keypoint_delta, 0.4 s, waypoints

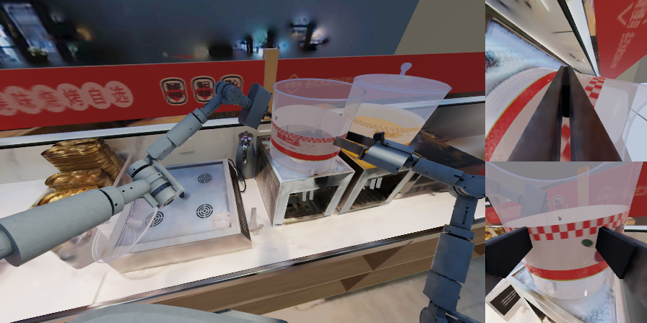R 355 298 506, -63 3 78, 78 12 62, 85. L 138 308 722, 68 53 51, 39 -85 36, 0. Base. Head 9 38. Camera 755, -1 62 79, 100 1 0

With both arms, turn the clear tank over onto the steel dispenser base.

R501505500502502502495500497 L502505499500499499500499499 B500500500 E500499
